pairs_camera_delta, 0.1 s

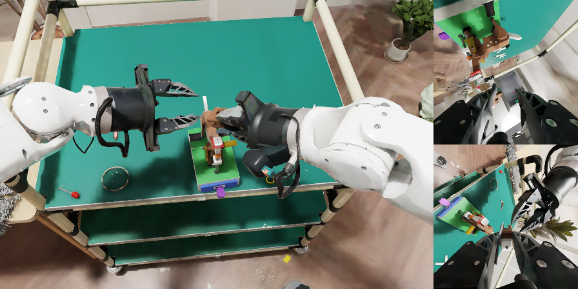R 10 -35 605, -67 -14 73, -51 -62 -59, 24. L -42 -71 625, 85 -12 52, -17 -98 5, 36. Camera 746, 1 -51 -86

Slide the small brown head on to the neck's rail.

R: position x=+0 y=+17 z=+2 rotation rx=+7.4 ry=+5.5 rz=-2.6 grip=-24 | L: position x=-2 y=+0 z=-1 rotation rx=-7.8 ry=+1.9 rz=-4.7 grip=+1
